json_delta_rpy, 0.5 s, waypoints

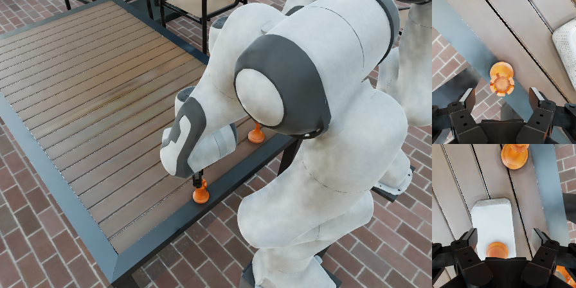R 445 -16 179, -1 0 -100, -93 37 1, 70. L 344 210 136, 0 -1 -100, 71 -71 1, 70. Camera -70 570 937, 44 -47 -77, -73 -68 0

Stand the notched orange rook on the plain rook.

{"right": {"position": {"x": -72.1, "y": -119.4, "z": -6.8}, "rotation": {"roll": 0.4, "pitch": -0.4, "yaw": 23.4}}, "left": {"position": {"x": -0.2, "y": -1.9, "z": -0.7}, "rotation": {"roll": 0.0, "pitch": -0.1, "yaw": -0.3}}}
